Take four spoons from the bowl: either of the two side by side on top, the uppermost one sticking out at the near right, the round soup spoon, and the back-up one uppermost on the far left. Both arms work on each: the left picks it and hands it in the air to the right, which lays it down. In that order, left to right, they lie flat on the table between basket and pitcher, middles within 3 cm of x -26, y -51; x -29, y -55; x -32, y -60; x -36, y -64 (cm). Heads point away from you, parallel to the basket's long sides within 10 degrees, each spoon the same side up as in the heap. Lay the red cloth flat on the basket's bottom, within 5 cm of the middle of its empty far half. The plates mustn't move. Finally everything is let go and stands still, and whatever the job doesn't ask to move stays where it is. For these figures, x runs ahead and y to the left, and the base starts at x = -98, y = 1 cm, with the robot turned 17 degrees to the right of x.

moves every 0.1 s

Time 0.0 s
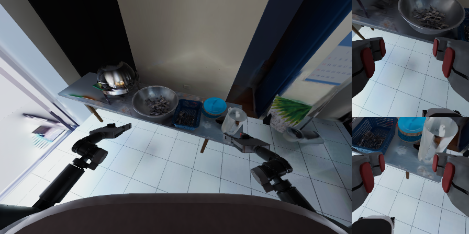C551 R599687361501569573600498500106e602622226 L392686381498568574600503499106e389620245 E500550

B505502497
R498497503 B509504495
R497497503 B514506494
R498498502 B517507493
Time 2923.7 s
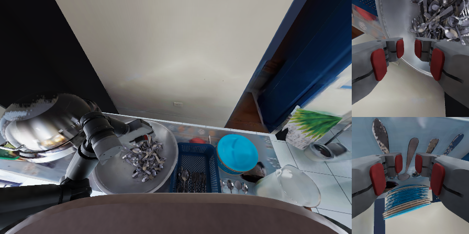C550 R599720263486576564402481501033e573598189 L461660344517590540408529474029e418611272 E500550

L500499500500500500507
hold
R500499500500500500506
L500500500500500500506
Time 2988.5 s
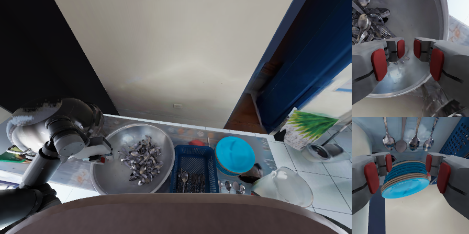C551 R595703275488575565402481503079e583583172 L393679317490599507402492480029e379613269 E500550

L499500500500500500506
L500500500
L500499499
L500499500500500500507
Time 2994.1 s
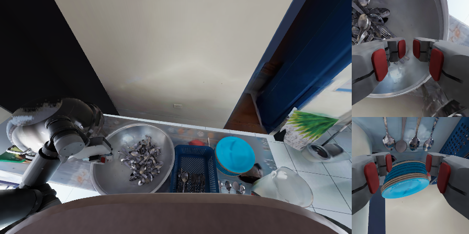C551 R595703275488575565402481503080e583583172 L393679317490599507402492480028e379613269 E500550

L500500499500500500507
hold
hold
L500499500500500500506
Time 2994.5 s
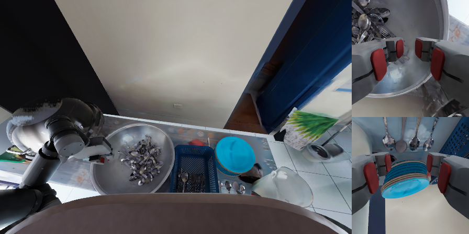C551 R595703275488575565402481503081e583583172 L393679317490599507402492480032e379613269 E500550

hold
hold
hold
L500500500500500500507
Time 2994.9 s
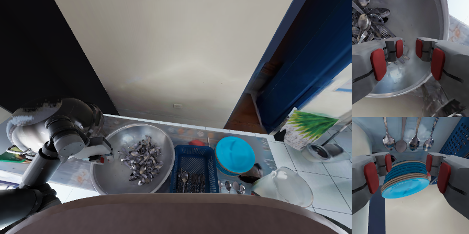C551 R595703275488575565402481503080e583583172 L393679317490599507402492480033e379613269 E500550

hold
hold
L500499500500500500509
hold
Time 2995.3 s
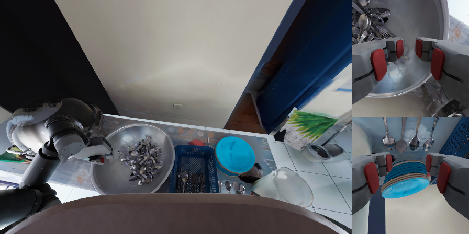C551 R595703275488575565402481503080e583583172 L393679317490599507402492480028e379613269 E500550

hold
L500500500500500500506
hold
hold
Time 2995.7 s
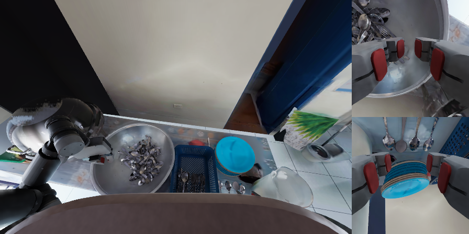C551 R595703275488575565402481503082e583583172 L393679317490599507402492480026e378612269 E500550

Le487493504
L500499500500500500508e475486507
L498499500e471482509
Le470479509
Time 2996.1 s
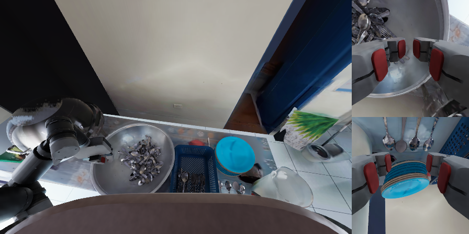C551 R595703275488575565402481503080e583583172 L392679318490599507402492480028e371608271 E500550

L498500497499499501507e469475511
L499500496e466470512
L498500494e466467512
L497501493499499500505e466464511
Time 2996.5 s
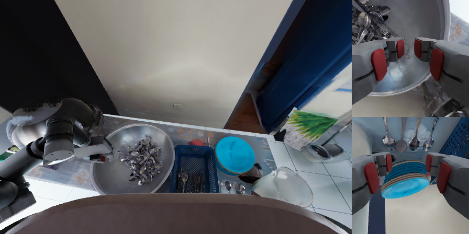C551 R595703275488575565402481503080e583583172 L393678319490599508402491481030e362600275 E500550

L497502491498499500506e469462512
L496501492e472459513
L496501493e475457513
L496502493498498500509e478455513
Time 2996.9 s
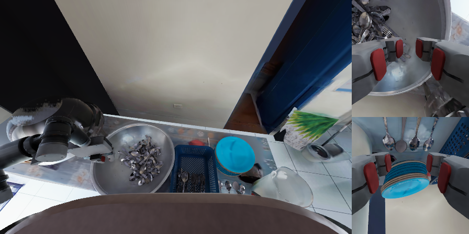C551 R595703275488575565402481503082e583583172 L394678319490599508402492482033e355589279 E500550

L495502492e483463510
L495501493
L497501494499498500505
L499501496
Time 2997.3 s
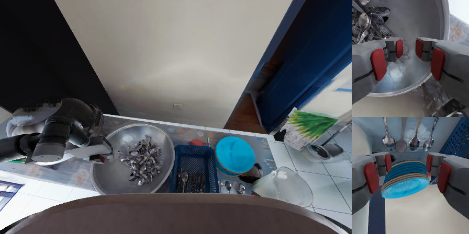C551 R595703275488575565402481503080e583583172 L393679317490599507402491481029e352583281 E500550

L499501497
L499500498500499500505
L499500499500499500506
hold
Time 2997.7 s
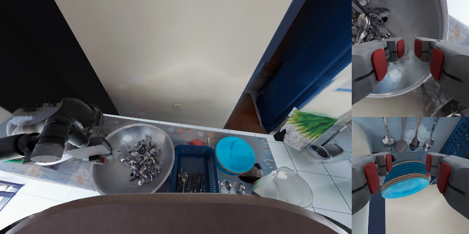C551 R595703275488575565402481503078e583583172 L392679317490599507402491480028e351581281 E500550

hold
L500499499500500500508
hold
hold
